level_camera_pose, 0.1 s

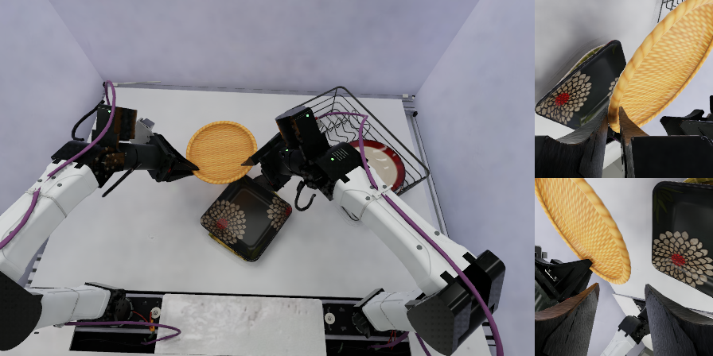R -20 568 323, -49 73 47, 53 68 -51, 44. L -174 607 346, 57 70 42, 57 -71 42, 10. Camera 789, 2 88 47, 100 -2 0
R495642331451573547553568449044 L457652337557570542557429542010

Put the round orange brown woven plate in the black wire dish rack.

R491649335451574546554568450044 L457652337557570542557429542000
